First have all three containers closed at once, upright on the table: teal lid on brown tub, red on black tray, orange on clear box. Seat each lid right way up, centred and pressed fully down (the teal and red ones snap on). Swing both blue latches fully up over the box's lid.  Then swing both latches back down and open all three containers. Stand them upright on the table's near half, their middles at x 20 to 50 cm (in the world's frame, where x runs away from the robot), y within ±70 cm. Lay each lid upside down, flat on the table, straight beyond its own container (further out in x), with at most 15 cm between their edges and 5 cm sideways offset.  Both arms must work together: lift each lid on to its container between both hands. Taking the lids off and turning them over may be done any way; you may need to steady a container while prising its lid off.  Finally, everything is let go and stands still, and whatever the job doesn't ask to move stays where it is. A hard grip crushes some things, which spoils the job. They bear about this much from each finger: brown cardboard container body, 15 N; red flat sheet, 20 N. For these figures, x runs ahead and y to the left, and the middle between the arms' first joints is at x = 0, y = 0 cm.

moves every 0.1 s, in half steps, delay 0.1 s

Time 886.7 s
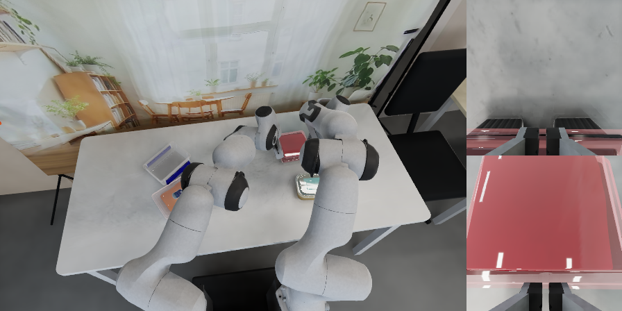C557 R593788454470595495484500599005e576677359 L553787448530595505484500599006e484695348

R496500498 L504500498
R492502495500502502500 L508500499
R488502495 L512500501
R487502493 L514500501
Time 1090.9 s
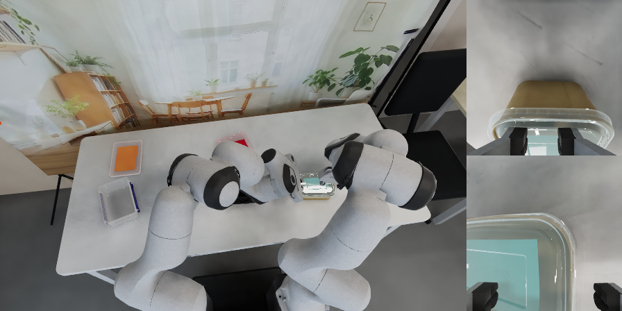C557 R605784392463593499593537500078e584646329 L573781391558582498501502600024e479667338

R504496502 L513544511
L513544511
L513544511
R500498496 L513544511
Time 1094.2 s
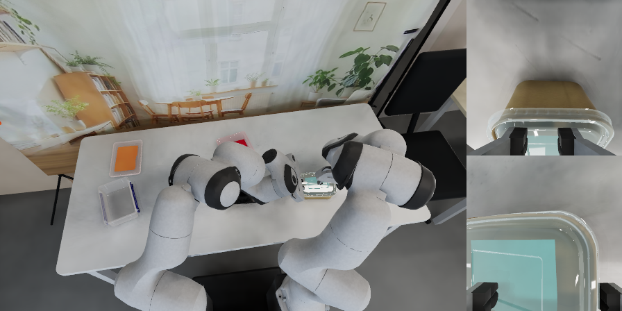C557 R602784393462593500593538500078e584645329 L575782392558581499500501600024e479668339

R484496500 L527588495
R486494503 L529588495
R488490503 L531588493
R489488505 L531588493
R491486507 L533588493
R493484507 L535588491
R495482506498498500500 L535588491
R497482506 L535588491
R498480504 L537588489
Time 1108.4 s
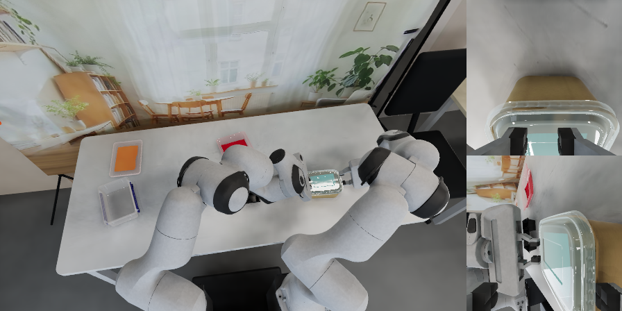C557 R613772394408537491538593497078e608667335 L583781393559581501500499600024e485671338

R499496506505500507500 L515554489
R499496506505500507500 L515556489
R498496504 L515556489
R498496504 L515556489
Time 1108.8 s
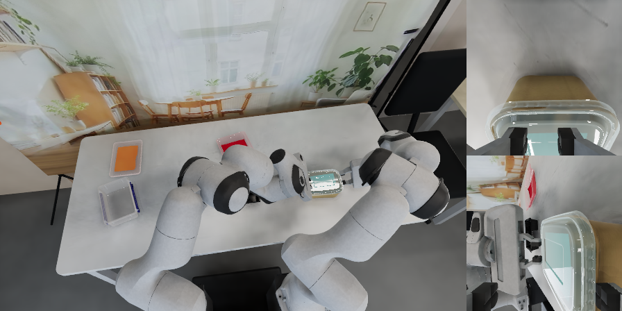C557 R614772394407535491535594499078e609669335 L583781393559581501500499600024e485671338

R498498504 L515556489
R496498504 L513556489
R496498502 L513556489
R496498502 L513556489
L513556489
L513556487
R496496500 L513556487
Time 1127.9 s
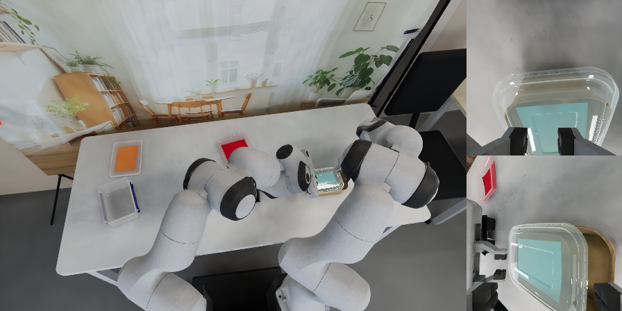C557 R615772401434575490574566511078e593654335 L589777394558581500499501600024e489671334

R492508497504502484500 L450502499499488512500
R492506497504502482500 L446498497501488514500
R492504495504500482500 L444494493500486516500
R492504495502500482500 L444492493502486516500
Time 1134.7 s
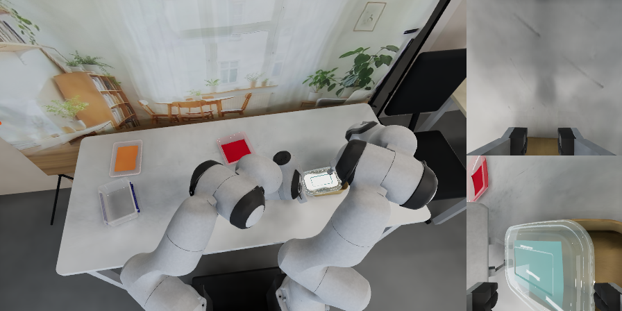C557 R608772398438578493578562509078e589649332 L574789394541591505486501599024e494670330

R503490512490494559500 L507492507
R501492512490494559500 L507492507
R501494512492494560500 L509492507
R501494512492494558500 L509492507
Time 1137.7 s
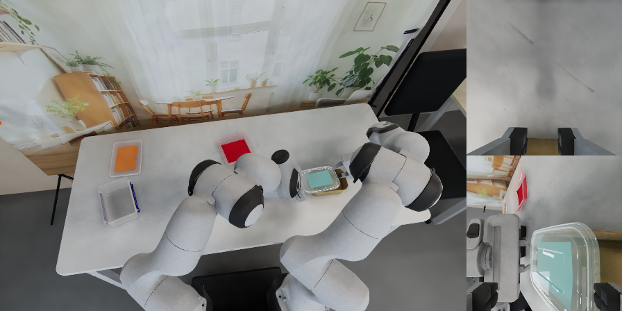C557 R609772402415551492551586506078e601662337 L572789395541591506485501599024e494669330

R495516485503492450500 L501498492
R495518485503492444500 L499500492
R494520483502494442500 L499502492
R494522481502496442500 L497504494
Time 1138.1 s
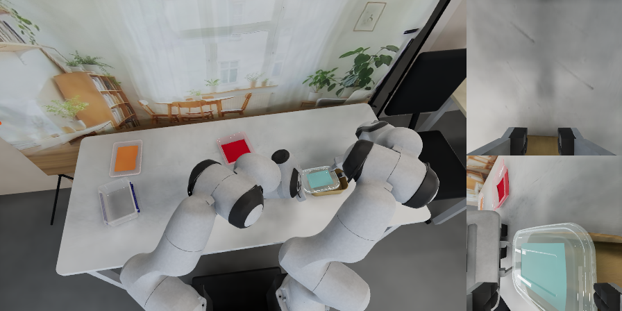C557 R608775402428569493568573510078e594656336 L573788395541591506485501599024e493669330

R496520482501496450500 L497502494
R498518482498498460500 L496502496
R500516482497498472500 L496502496
R504516484496498480500 L496502498
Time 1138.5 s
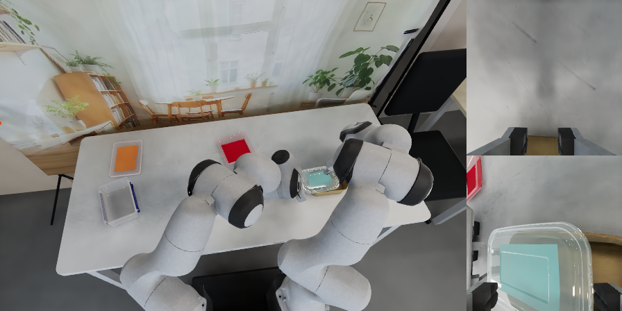C557 R607777402443582495581557512078e587650334 L573788395541591505485501599024e493669330

R505518486495498485500
R507520489493498487500
R507516491493498489500
R509512493493498491500
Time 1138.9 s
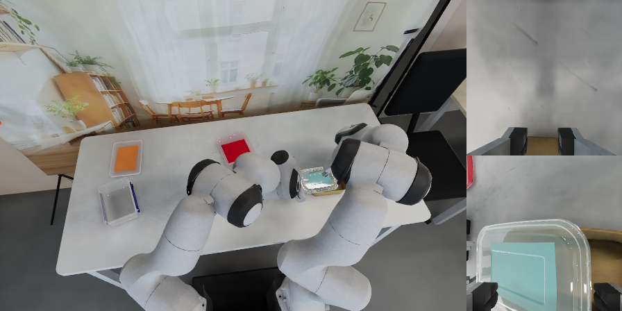C557 R606779400449586496585551513078e586649333 L572788394542591505486501599024e493669330

R511508495495498491500
R512506497495498493500
R512506499495498493500
R514504499495498493500
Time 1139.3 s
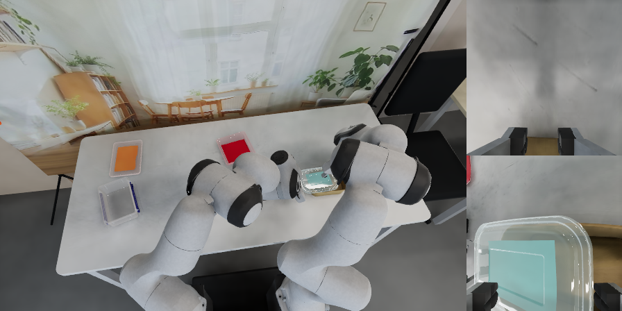C557 R605780399449586495585551512078e585649334 L572788394542591505486501599024e493669330

R512504501497498494500
R512502503
R510502505
R508502505
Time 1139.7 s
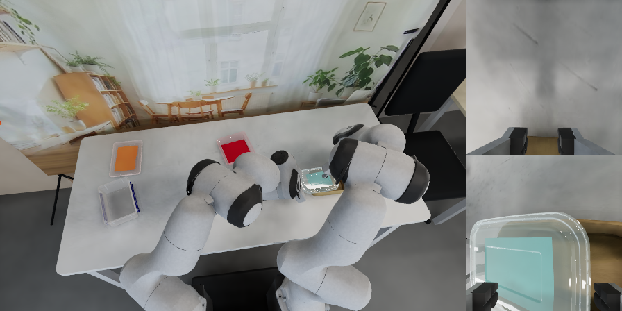C557 R606780399452587493586549512078e585649334 L572788394542591505486501599024e493669330

R506502505
R504502504
R502502504
R500504502
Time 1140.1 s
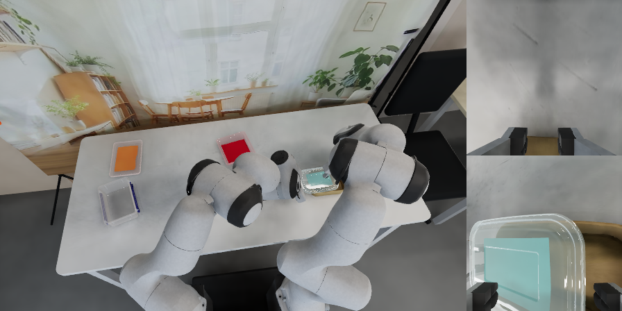C557 R607780399452588493587548512078e584649334 L572788394542591505486501599024e493669330

R500504502
R498504500
hold
hold
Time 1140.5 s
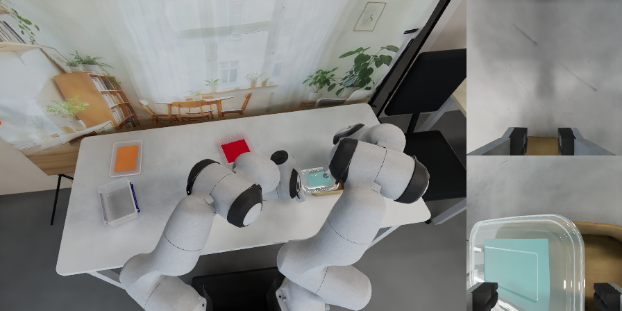C557 R607780399452588493587548512078e585649334 L572788394542591505486501599024e493669330

hold
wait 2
R496502502 L502500500503500492500
R494504501 L502500500504500484500
R492508503500500502500 L502500500504500478500
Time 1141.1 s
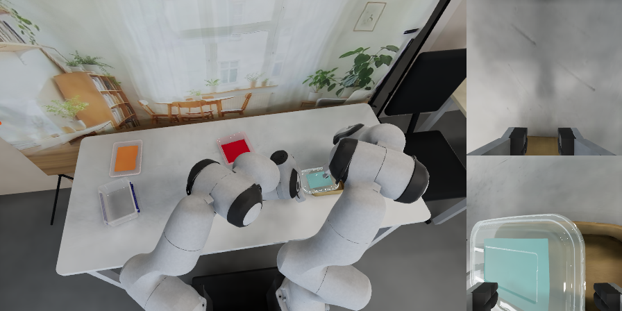C557 R607780399452588493587548512078e585650335 L572788395543590506486500599024e492669331

R490510503 L500504502502500476500
R487510505500500504500 L502508504502500476500
R485510505 L504510504502500474500
R485506505 L508510503503500472500
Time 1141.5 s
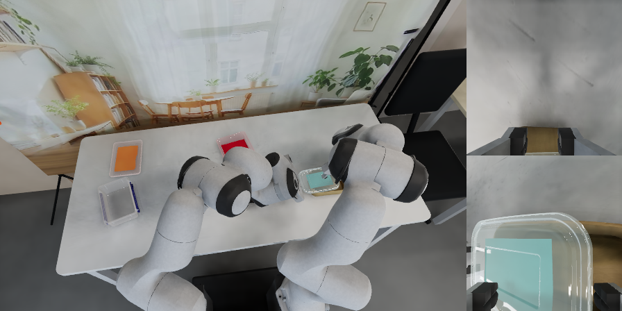C557 R606782399452587492586549513078e585650335 L572786395553585508485500599024e485670337

R484504502 L508508503503500472500
R488500503 L508508505502500480500
R490500503 L508508505501500486500
R492500501 L512506505501498492500
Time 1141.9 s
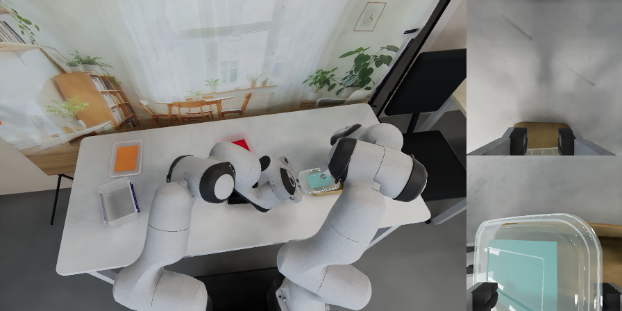C557 R605782400451587492586549513078e585651336 L571787395561579508486500599024e476674344

R494500501 L514504501
R494500501 L516502502
R494500501 L514502501
R494500501 L510502505
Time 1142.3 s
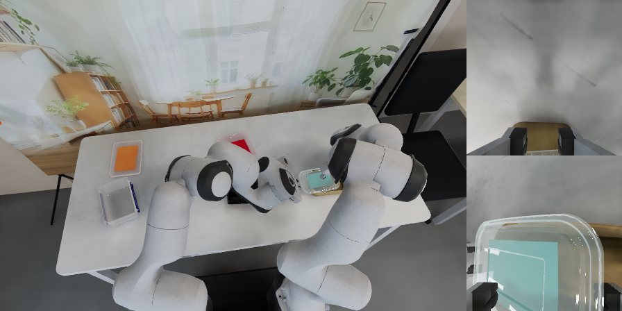C557 R605782400451587492586549513078e585651336 L571787395562578509486500599024e474676345

R496500500 L505504507
L503504508
L501502506
hold
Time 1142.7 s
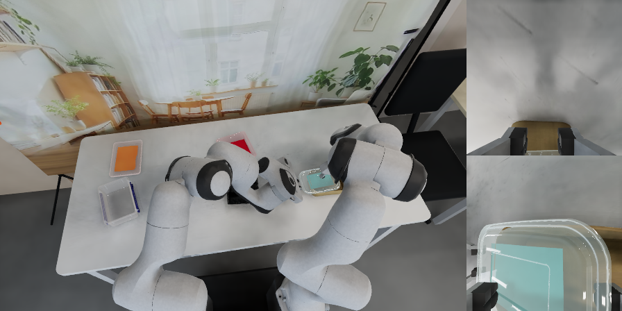C557 R604782400450587492586550512078e585651336 L572788395563577509485500599024e474677346

hold
hold
hold
hold
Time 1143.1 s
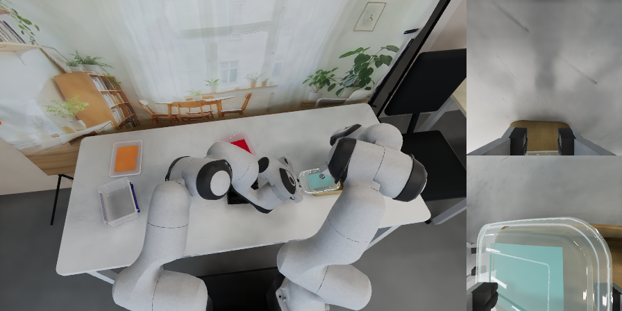C557 R604783400451587493586550512078e585651336 L573788396564576509485500599024e474678347

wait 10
L502502498
L504506500
L506508501
L508512501
R498492500500500504500 L508512503
R498484498499500510500 L506512503
R498478498497500514500 L506510505
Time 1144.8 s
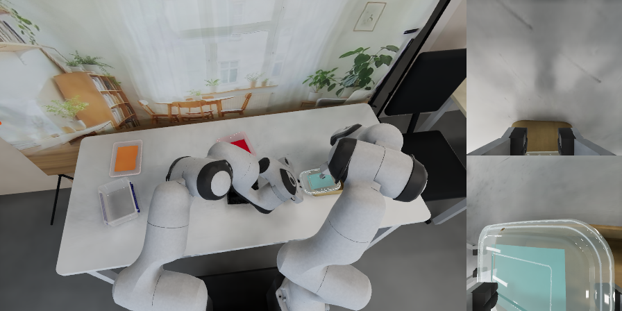C557 R604782400450587493586550512078e585650335 L573788395564577509486500599024e474678347

R498474498496500518500 L505510507
R500472502496500520500 L505510507
R500470504496500522500 L505508507
R499468506496500526500 L505508507
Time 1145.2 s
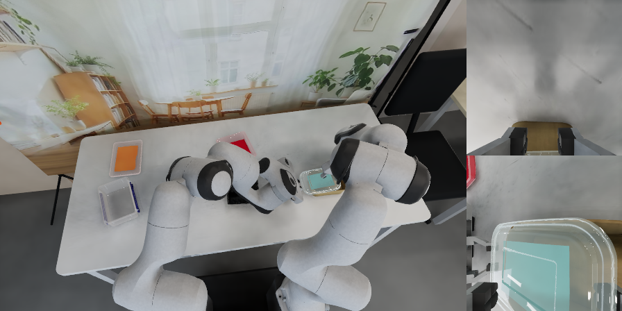C557 R604779399445583493582555512078e586650334 L573788395563577509486500599024e474678347

R499466506495500530500 L506506505
R499466508495500534500 L506502505
R501468508493498535500 L504500502
R501472510492498537500
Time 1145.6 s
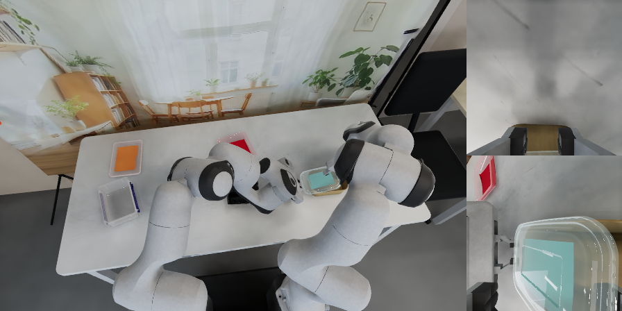C557 R604774398436577492576564511078e588650333 L574789395563577509485500599024e475679347

R503476512492498537500
R503480512492498537500
R505482513493498535500
R505484513493498533500
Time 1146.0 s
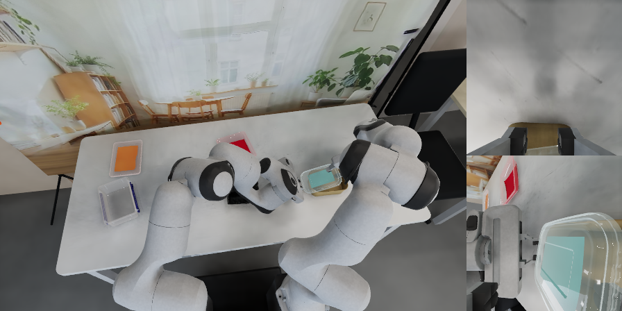C557 R603768398425565491564576509078e591651333 L574789396564577509485500599024e475679347

R505486513493498529500
R505490513494498526500
R505490513494498522500
R505490511494496522500
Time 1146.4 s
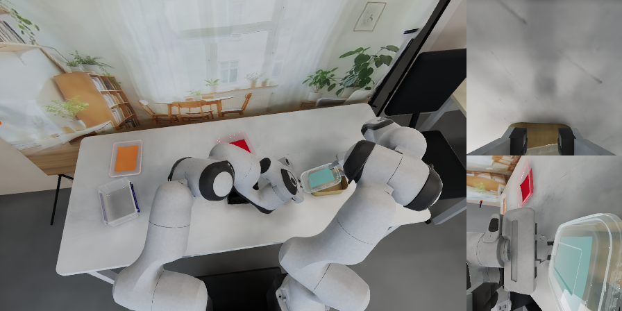C557 R603763398416553490553585508078e595654333 L574789396564577509485500599024e475679347

R503490510494496522500
R505494509494498518500
R507502509495498514500
R507506509495498510500
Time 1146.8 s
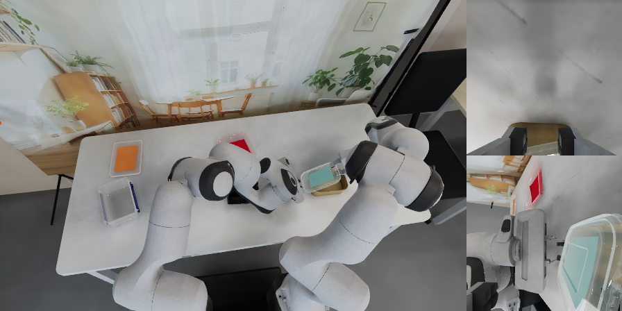C557 R603761399412547490547588508078e596655334 L574789396564577509485500599024e475679347

R505508509495498508500
R505508509495498506500
R505508507495496506500
R505508507495498506500
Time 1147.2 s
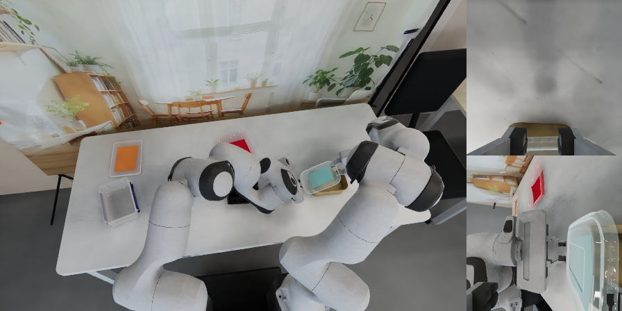C557 R603761399412545489545589507078e597656334 L574789396564577509485500599024e475679347

R506508505496498504500
R504506502
hold
hold
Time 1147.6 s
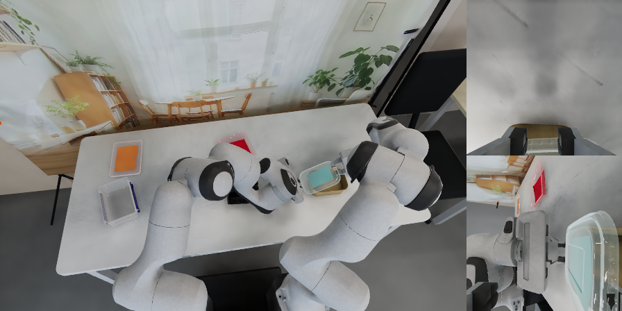C557 R603762400410543488542590507078e598659336 L574789396563577509485500599024e475679347

R500494498
R500494496
R500496496
R498496496
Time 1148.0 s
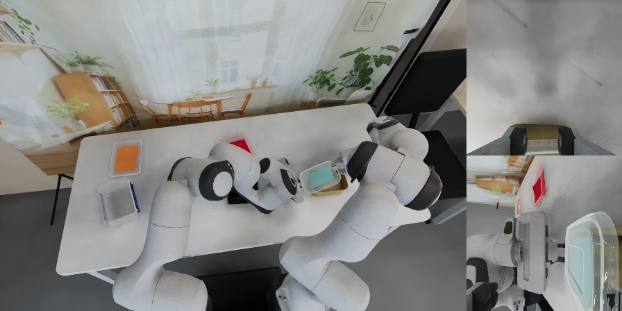C557 R603762400410543488542590506078e599659336 L574789396563577509485500599024e475679347

R498496496
R498496496
R499496494
R498496496
R498498496
R498498496
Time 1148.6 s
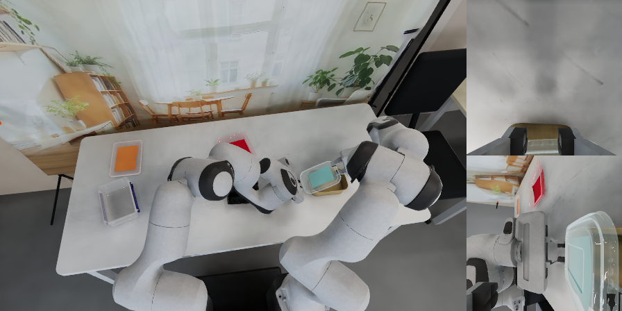C557 R604762400411543488543590506078e599659336 L574789396564577509485500599024e475679347

R496500496
R496500496
R496502496
hold
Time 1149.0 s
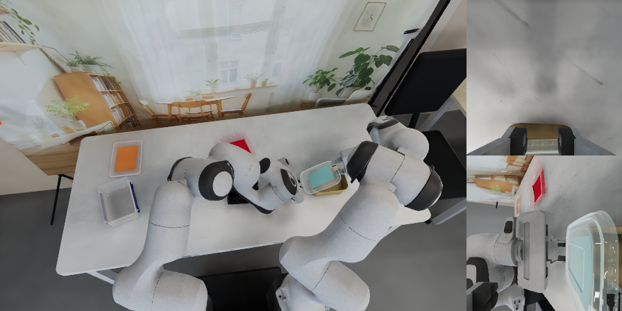C557 R604761400411543488543590506078e598658336 L574789396564577509485500599024e475679347

hold
hold
hold
hold
R506504503500500500485
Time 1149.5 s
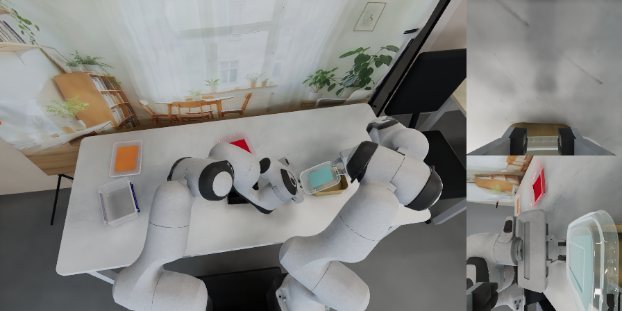C557 R603761399411543487543590506078e598658336 L574789395564577509485500599024e475679347

R510506503500500500485
R514510503500500502482
R516512506500500502492
R517516508500500504478
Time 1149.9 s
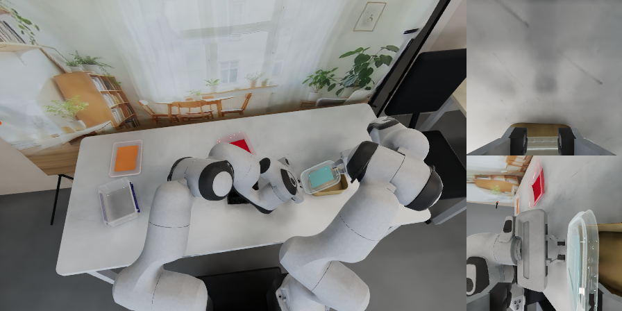C557 R604762399411543488543590505056e598658335 L574789395564577509485500599024e475679347

R519520508499498506494
R521522510499498506478
R521524512499498508494
R519522512501498508493
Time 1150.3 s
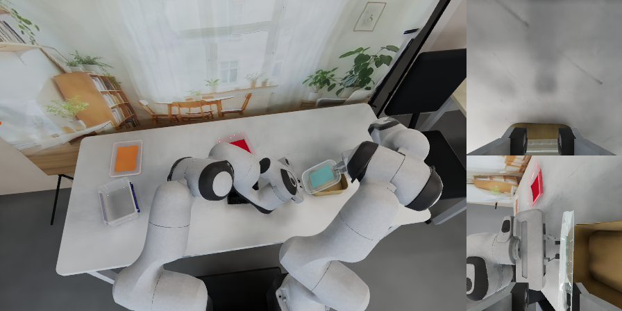C557 R605763399411543488543590505019e599659336 L574789395564577509485500599024e475679347

R517518510501498506508
R513514509501498506480
R511510507501498506480
R511508507501498506494
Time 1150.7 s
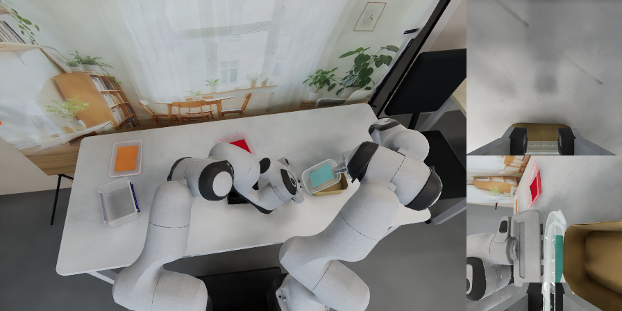C557 R606764399410543488543590504006e600661337 L574789395564577509485500599024e475679347

R511508507501498506494
R511510507501498506494
R507508507
R504506504
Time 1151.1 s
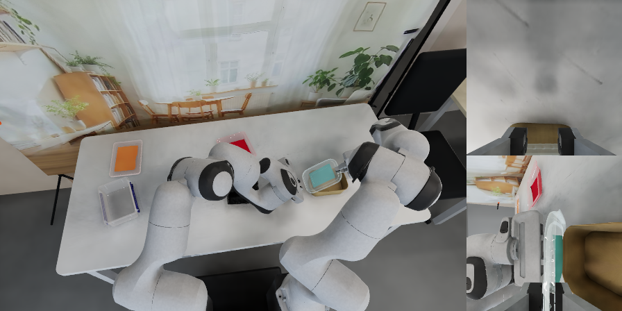C557 R607764399410542488541591504005e601662337 L574789395564577509485500599024e475679347

R500504504
hold
hold
R498496500
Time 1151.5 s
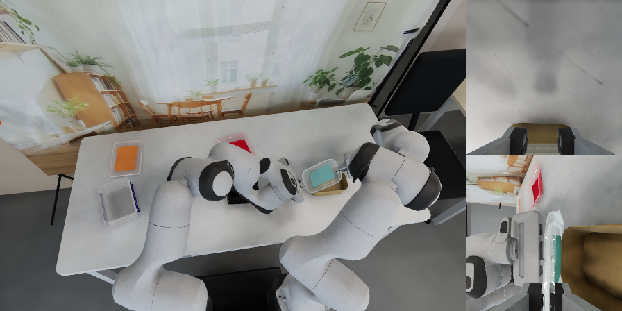C557 R607765400409540487539592505005e602664338 L574789395564577509485500599024e475679347

hold
hold
hold
hold
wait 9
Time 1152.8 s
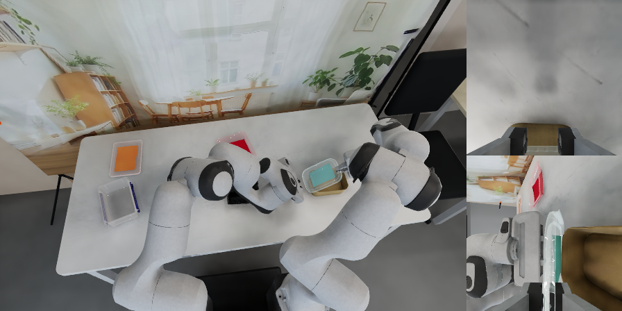C557 R608765400409540487540592506005e602664338 L574789395564577509485500599024e475679347

hold
hold
hold
hold
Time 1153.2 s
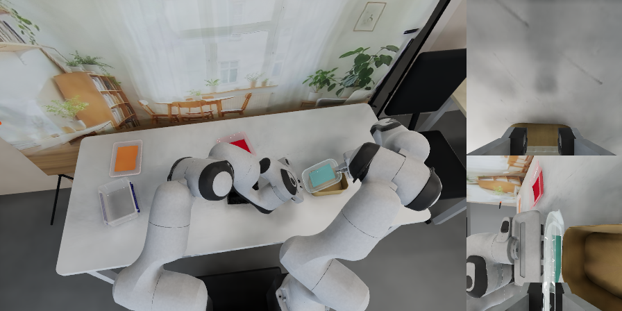C557 R607765400409540487540592505005e602663338 L574789395564577509485500599024e475679347

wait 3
L490488499
L478478498
L466466495
L459456492
